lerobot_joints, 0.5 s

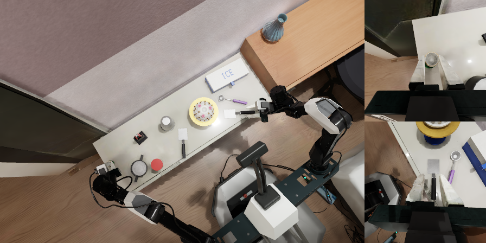R joints 5 82 -36 -24 35 -43, 350 -210 114, 42 64 -64, 84 -55 0, 35. L joints 30 121 -92 -19 -41 13, 553 510 56, 73 -19 -66, -24 -97 1, 28. Camera 350 197 1418, 12 -8 -99, -59 -81 0
{"right_j1.pos": 5.1, "right_j2.pos": 82.1, "right_j3.pos": -35.8, "right_j4.pos": -23.8, "right_j5.pos": 34.6, "right_j6.pos": -42.6, "right_grip.pos": 34, "left_j1.pos": 29.8, "left_j2.pos": 121.2, "left_j3.pos": -92.2, "left_j4.pos": -18.6, "left_j5.pos": -40.8, "left_j6.pos": 12.7, "left_grip.pos": 28}

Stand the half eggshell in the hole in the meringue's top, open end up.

{"right_j1.pos": 5.1, "right_j2.pos": 82.1, "right_j3.pos": -35.8, "right_j4.pos": -23.8, "right_j5.pos": 34.6, "right_j6.pos": -42.6, "right_grip.pos": 35, "left_j1.pos": 24.5, "left_j2.pos": 104.7, "left_j3.pos": -84.3, "left_j4.pos": -12.0, "left_j5.pos": -35.7, "left_j6.pos": 12.1, "left_grip.pos": 24}
